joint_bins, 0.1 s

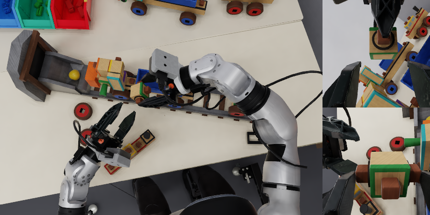R joints -93 -36 48 25 69 55 45, 324 70 214, 2 88 -48, 94 -18 -29, 58. L joints -6 54 2 -19 -8 -26 -21, 289 117 204, 67 -72 16, -33 -48 -81, 43. Camera 138 62 822, 23 -4 -97, -17 -98 0

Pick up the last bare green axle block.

128 128 128 128 128 128 128 52 124 128 125 129 128 130 128 135
